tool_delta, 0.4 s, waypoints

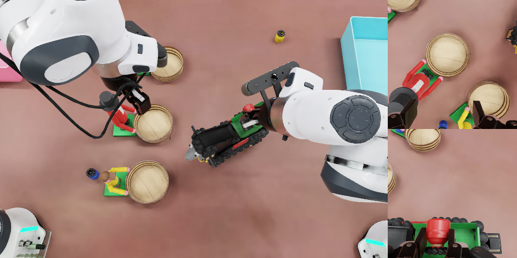R 136 686 310, -24 87 43, 88 1 47, 29. L -168 644 324, -2 100 -1, 71 1 -70, 68. Camera 896, -2 93 36, 100 2 0

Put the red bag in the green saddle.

R498505499499501499471 L500500500500500500499
